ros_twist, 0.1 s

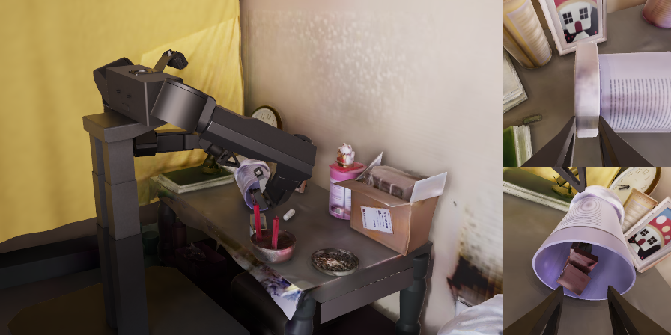R 469 56 89, 39 87 -30, 88 -25 40, 45. L 506 287 125, 70 -32 -64, -42 -91 0, 24. Camera -668 -1435 870, 55 76 -34, 81 -59 0

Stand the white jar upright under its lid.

right_twist: {linear: {x: 0.002, y: 0.007, z: 0.054}, angular: {x: -0.42, y: -1.06, z: 0.32}}
right_gripper: {position: 0.040}
left_twist: {linear: {x: 0.000, y: 0.000, z: 0.000}, angular: {x: 0.00, y: 0.00, z: 0.00}}
left_gripper: {position: 0.000}
